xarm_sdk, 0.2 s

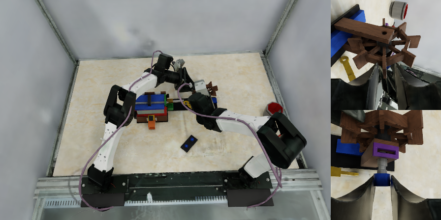R 341 -165 107, 86 -17 -48, 2 -93 37, 24. L 419 -113 126, -2 -93 -37, 1 -37 93, 24. Camera -194 7 963, 51 2 -86, -2 -100 -4
right.set_servo_cartesian([341.2, -165.1, 107.4, 142.1, -52.7, 32.9])
right.set_gripper_position(226)
left.set_servo_cartesian([418.9, -113.2, 126.1, 111.9, 0.9, -0.7])
left.set_gripper_position(221)

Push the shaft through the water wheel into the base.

right.set_servo_cartesian([347.4, -163.6, 108.2, 140.7, -53.5, 33.5])
right.set_gripper_position(126)
left.set_servo_cartesian([417.3, -113.1, 124.2, 112.0, 1.5, -1.2])
left.set_gripper_position(225)
